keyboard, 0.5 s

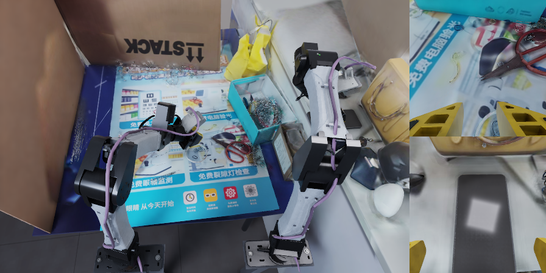R 397 571 495, 73 69 5, 9 -2 -100, 94. L -19 756 523, 67 60 43, 54 1 -84, 28. Camera 837, 1 83 56, 100 -1 0

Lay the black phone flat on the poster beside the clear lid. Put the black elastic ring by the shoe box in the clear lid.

R> r3 L> d42 f2 w59 k2 e2 j4
